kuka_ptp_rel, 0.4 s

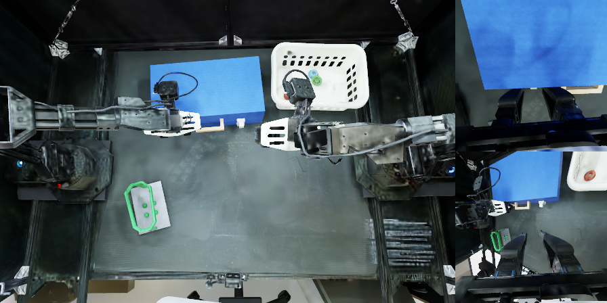R joints 2 -13 22 -24 54 101, 47 -78 223, 31 46 -83, 11 -88 -45, 28. L joints 13 5 31 17 54 -93, 113 160 56, 23 3 -97, 9 -100 -1, 28. Camera -136 -5 860, 22 2 -98, -1 -100 -2

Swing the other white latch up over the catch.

R: GRIP(28.2)
L: PTP_REL {A1 -0.70, A2 -5.55, A3 -5.57, A4 -1.82, A5 10.91, A6 2.78}
L: GRIP(28.4)
